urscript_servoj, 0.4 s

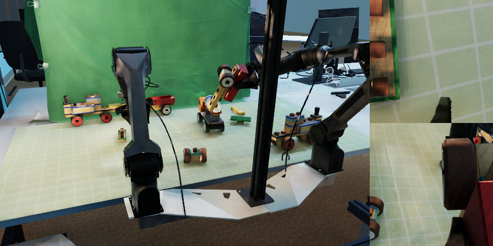R joints 9 57 -38 77 53 -117, 219 -89 261, 40 84 -36, 90 -28 34, 52. L joints -2 108 -80 -18 57 17, 406 229 82, 17 -26 -95, -19 -95 23, 57. Camera -689 424 499, 88 -31 -36, -33 -94 0
servoj([0.1604, 0.9990, -0.6550, 1.3471, 0.9253, -2.0420]) # right
rq_move(123) # right
servoj([-0.0294, 1.8798, -1.4026, -0.3200, 1.0012, 0.2894]) # left
rq_move(109) # left

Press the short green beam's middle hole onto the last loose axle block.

servoj([0.1558, 1.0024, -0.6374, 1.3173, 0.8942, -2.0387]) # right
rq_move(153) # right
servoj([-0.0113, 1.9763, -1.5346, -0.1829, 0.9662, 0.2183]) # left
rq_move(107) # left
